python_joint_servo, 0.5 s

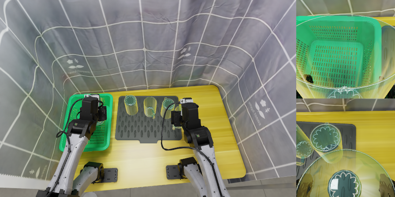R joints 10 47 55 -52 7 6, 248 -210 228, 71 -1 -71, -1 -100 0, 75. L joints -10 59 57 -47 -15 -6, 292 225 211, 66 15 -73, 7 -99 -14, 73. Camera -92 -31 992, 49 -2 -87, -4 -100 0
right.servo_j([0.166, 0.829, 0.952, -0.911, 0.123, 0.112])
right.gripper.move(0.075)
left.servo_j([-0.174, 1.033, 0.986, -0.812, -0.265, -0.104])
left.gripper.move(0.073)

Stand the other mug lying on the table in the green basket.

right.gripper.move(0.044)
left.servo_j([0.001, 1.080, 0.895, -0.329, -0.366, -0.140])
left.gripper.move(0.044)
